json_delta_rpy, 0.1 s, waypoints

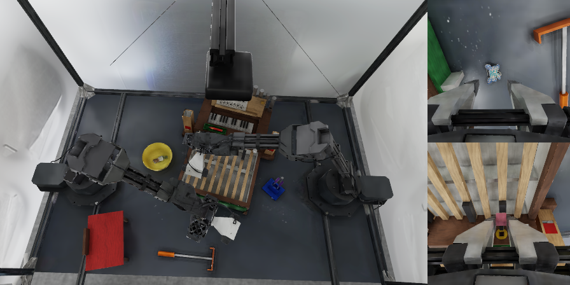R 140 28 98, 35 -8 -93, 24 97 1, 14. L -138 32 50, 0 -2 -100, -92 39 0, 44. Camera -283 6 998, 43 0 -90, 4 -100 2

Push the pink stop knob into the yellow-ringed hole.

{"right": {"position": {"x": 16.1, "y": -4.1, "z": -0.1}, "rotation": {"roll": 0.1, "pitch": -0.1, "yaw": 0.0}, "grip": 0.00}, "left": {"position": {"x": 1.9, "y": 3.4, "z": -33.4}, "rotation": {"roll": 0.7, "pitch": -0.3, "yaw": 0.2}, "grip": 0.72}}
